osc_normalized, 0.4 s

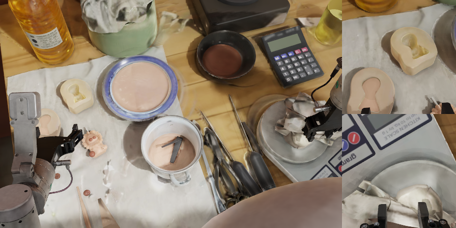R 319 -311 98, -5 0 -100, 4 100 0, 31. L 455 204 96, 78 -14 -61, -17 -98 1, 71. Camera 102 55 810, 42 -11 -90, -25 -97 0

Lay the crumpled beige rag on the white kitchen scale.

[0.002, 0.003, 0.211, -0.003, -0.004, -0.002, -0.44, 0.000, 0.000, 0.000, 0.000, 0.000, 0.000, -1.00]
